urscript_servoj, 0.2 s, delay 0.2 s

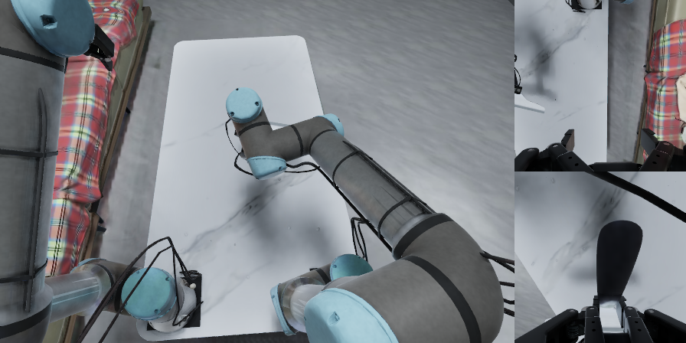R joints 107 -102 122 -129 -105 31, 419 -53 238, 39 -15 -91, 29 96 -3, 26. L joints 75 -109 73 -71 -86 -14, 378 306 569, 29 0 -96, 0 100 0, 88. Camera -138 -11 961, 52 -3 -85, -7 -100 -1
servoj([1.8743, -1.7842, 2.1291, -2.2580, -1.8353, 0.5462]) # right
rq_move(181) # right
servoj([1.3149, -1.9023, 1.2814, -1.2360, -1.4962, -0.2488]) # left
rq_move(0) # left

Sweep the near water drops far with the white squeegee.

servoj([2.0720, -1.6403, 2.0281, -2.0360, -1.5969, 0.6261]) # right
rq_move(254) # right
servoj([1.3149, -1.9039, 1.2842, -1.2377, -1.4962, -0.2488]) # left
